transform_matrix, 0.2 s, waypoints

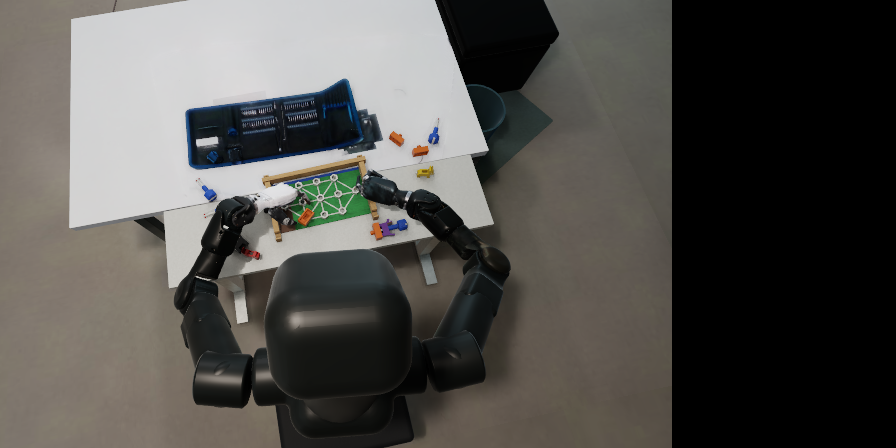R 532 -129 48, 75 16 -64, -16 99 6, 37, tips -33 84 168, -36 143 179, -33 94 115, -52 95 113, -70 99 108. L 426 77 54, -33 -54 -77, 80 -60 8, 62, tips 3 80 166, 5 159 179, 14 99 112, 32 102 111, 50 107 111. Camera 25 -5 1151, 31 -2 -95, -8 -100 -1
right matrix: -0.644 -0.159 0.748 0.532 -0.054 0.985 0.163 -0.129 -0.763 0.064 -0.643 0.048; gripper: 0.037; thumb: -0.033 0.084 0.168; index: -0.036 0.143 0.179; middle: -0.033 0.094 0.115; ring: -0.052 0.095 0.113; little: -0.070 0.099 0.108
left matrix: 0.506 0.796 -0.331 0.426 0.590 -0.600 -0.540 0.077 -0.629 0.078 -0.774 0.054; gripper: 0.062; thumb: 0.003 0.080 0.166; index: 0.005 0.159 0.179; middle: 0.014 0.099 0.112; ring: 0.032 0.102 0.111; little: 0.050 0.107 0.111

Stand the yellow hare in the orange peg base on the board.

right matrix: -0.644 -0.160 0.748 0.532 -0.055 0.985 0.163 -0.129 -0.763 0.064 -0.643 0.048; gripper: 0.041; thumb: -0.033 0.085 0.168; index: -0.036 0.142 0.179
left matrix: 0.504 0.798 -0.331 0.427 0.590 -0.598 -0.543 0.078 -0.631 0.078 -0.772 0.055; gripper: 0.069; thumb: 0.003 0.081 0.166
